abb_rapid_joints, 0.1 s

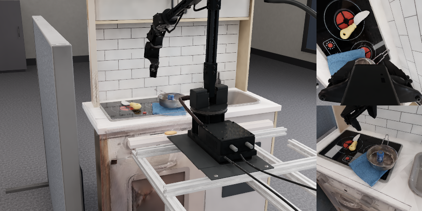R joints 9 -2 29 -1 42 -57, 320 42 200, 38 -3 -92, 84 -39 36, 45. Camera -810 433 454, 90 -32 -30, -34 -94 0
MoveAbsJ [9.2,-2.3,28.5,-1.2,42.3,-56.7], vmax, fine, tool0;
g_MoveTo 45.4;

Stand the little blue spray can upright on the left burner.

MoveAbsJ [1.7,3.4,26.5,4.5,49.4,-66.9], vmax, fine, tool0;
g_MoveTo 36.3;
